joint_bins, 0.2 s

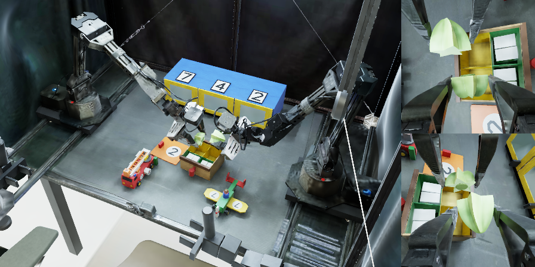R joints 21 -10 61 67 -36 -62, -14 -110 117, 25 82 -51, 94 -9 32, 45. L joints -10 17 15 36 29 -25, -24 -47 99, 18 -59 -79, -95 12 -30, 47. Camera -963 -468 1076, 67 30 -68, 41 -91 0

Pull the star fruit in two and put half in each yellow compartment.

130 132 128 125 126 133 0 128 128 128 127 128 128 10
